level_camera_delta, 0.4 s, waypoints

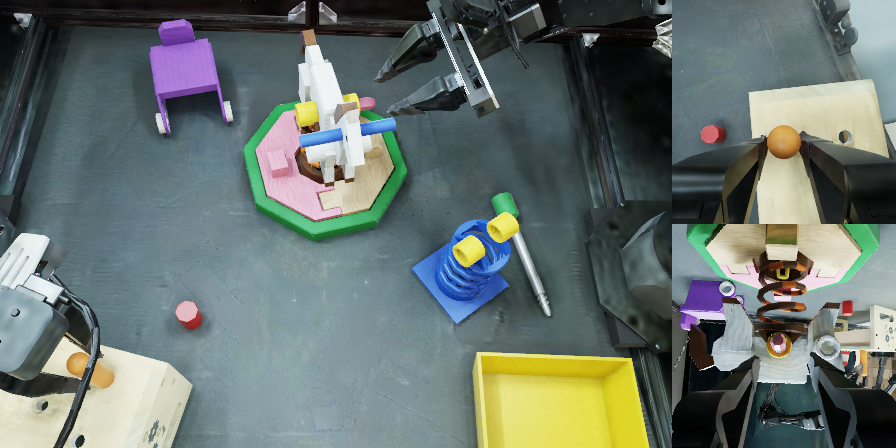R 89 543 441, -85 49 -21, 27 4 -96, 40. L -202 522 105, 51 84 -19, -35 1 -94, 19. Camera 699, 4 90 44, 100 -5 0

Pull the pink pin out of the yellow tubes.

R500500499500500500501 L500500500500500500523
